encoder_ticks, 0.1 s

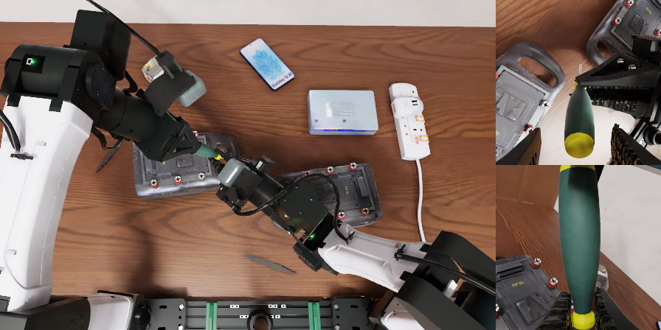R joints 49 93 28 63 -3 -25, 285 80 202, 63 77 -4, 71 -56 42, 13. L joints -8 91 97 -86 31 35, 288 128 276, 8 -52 -85, -71 -63 32, 42. Camera 64 34 792, 33 -1 -94, 0 -100 1
2606,3103,2365,2761,2015,1762,13,1953,3084,3147,1072,2403,2442,42

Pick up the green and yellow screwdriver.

2606,3103,2365,2761,2015,1762,0,1928,3059,3071,1138,2391,2397,42
